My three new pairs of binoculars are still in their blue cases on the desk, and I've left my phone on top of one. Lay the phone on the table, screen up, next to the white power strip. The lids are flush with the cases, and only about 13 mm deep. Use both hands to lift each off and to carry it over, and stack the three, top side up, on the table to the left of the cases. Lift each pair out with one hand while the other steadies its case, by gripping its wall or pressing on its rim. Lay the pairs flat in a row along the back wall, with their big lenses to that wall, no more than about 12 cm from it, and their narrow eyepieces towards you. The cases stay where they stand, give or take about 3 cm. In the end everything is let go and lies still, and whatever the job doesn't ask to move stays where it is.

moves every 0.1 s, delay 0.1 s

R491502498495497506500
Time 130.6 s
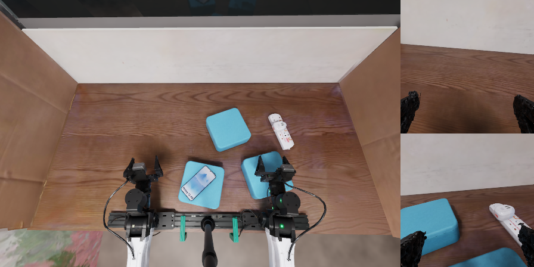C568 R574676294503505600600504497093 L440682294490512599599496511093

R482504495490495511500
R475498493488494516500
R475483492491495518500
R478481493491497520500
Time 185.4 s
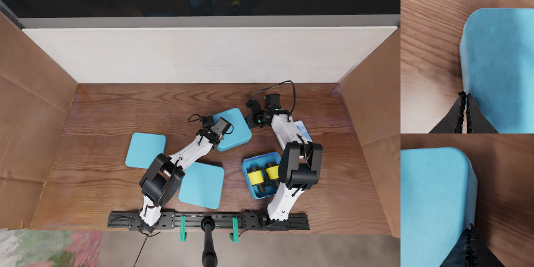C568 R559709356461584538587520545000 L513708335503585553595482524000

R468498485497494508500 L525488500501504491500
R468498485497494508500 L526488500502504491500
R468498485497494508500 L525488500502504491500
R468492485498493508500 L525483500502505491500
R468487485500493508500 L525478500503505490500
R468478485502493508500 L526469500505505489500
R468469485504493508500 L526460500506505488500
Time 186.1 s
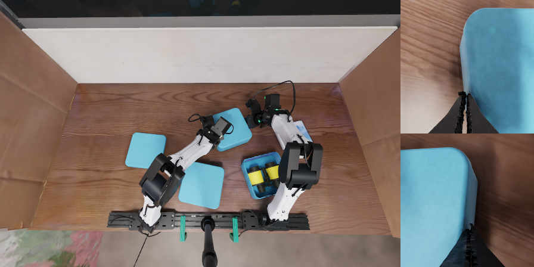C568 R559709355461584538587520545000 L513708335502585553595482524000

R467458486504493508500 L525450500506505487500
R467452487504493508500 L525440500507505487500
R468451489503493508500 L525432500507505487500
R468448492504493509500 L526429502508504487500
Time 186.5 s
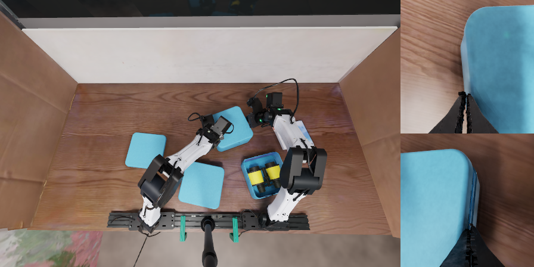C568 R559701354462583540587518545000 L513705335503585553595482524000

R468446493504493509500 L525430502507504487500
R467445493504493510500 L524433500507504487500
R466455493504492510500 L524445500507504487500
R466466492503492510500 L524455500506504488500
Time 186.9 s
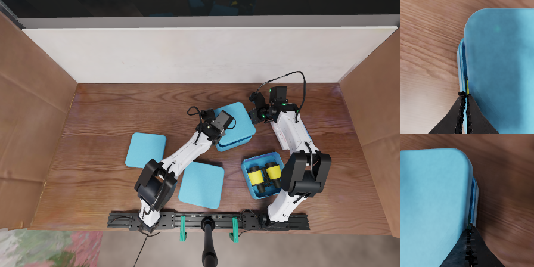C568 R559692355463583542588516545000 L513693335503584554595481524000

R466475490502492511500 L523464498505505488500
R466478490502492511500 L523467498505505488500
R466478490502492511500 L523469497505505488500
R465478489502492511500 L523469497505505488500
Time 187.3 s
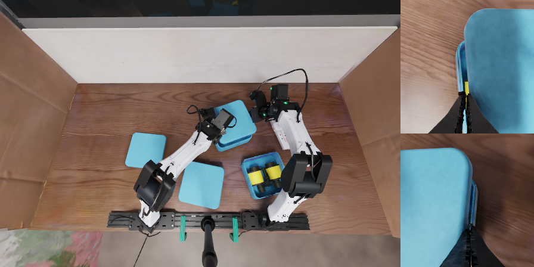C568 R559690355464583542588515545000 L513691336504584555595480524000

R466478490502492511500 L523469497505505488500
R465478489502492511500 L523469497505505489500
R458478487502492511500 L516469496505506489500
R451479484501493511500 L508470495505507489500
R440480478501494512500 L496472492505508489500
R429482473500494513500 L486478488503509490500
R425485468498495513500 L481484485501511491500
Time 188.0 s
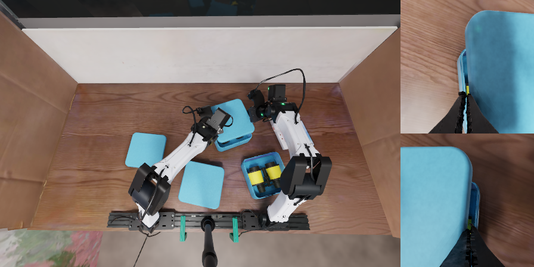C568 R555688355465582545589514544000 L509688336505581558595477523000

R425487466497495513500 L482488485501513492500
R426488465496496512500 L483489485501514492500
R427488465496496512500 L484489484501514492500
R427487465497496512500 L484489484501514491500
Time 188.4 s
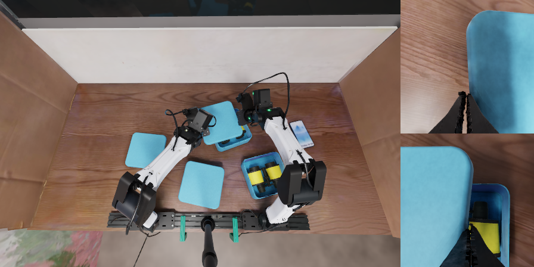C568 R542688351465582546590515541000 L495688334506581558596479520000

R428487465497496513500 L485489484501515491500
R429486464496496513500 L485490485501515491500
R430486464496496512500 L486491485502516491500
R430486463497497512500 L487492484502516491500
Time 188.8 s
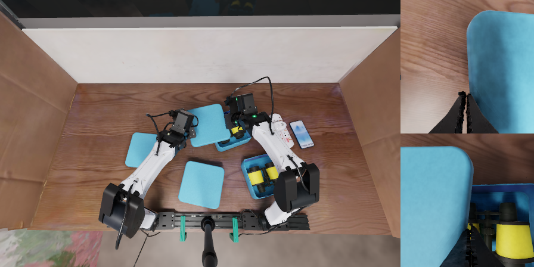C568 R529688347466582547591516537000 L481688332508581558596479516000

R430485463497497512500 L487493483502516492500
R432485463497497512500 L488493484501516492500
R432484464497497512500 L488493485502516491500
R432483465497497512500 L489494484502517491500
